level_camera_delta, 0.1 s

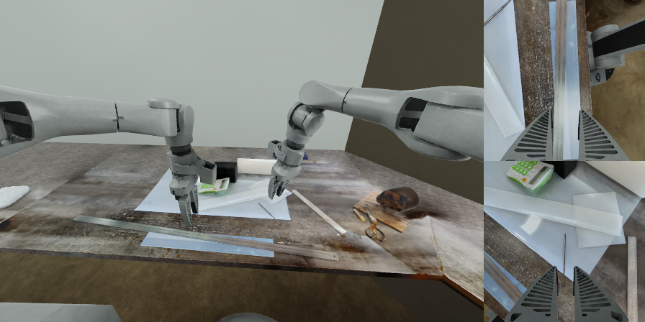R 130 466 620, -14 97 21, 84 0 54, 30. L -169 466 501, 0 100 0, -16 0 -99, 48. Base. Camera 584, 0 46 89, 100 0 0

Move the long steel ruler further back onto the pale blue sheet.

R500500500500500500501 L500500500500500500501 B510504496
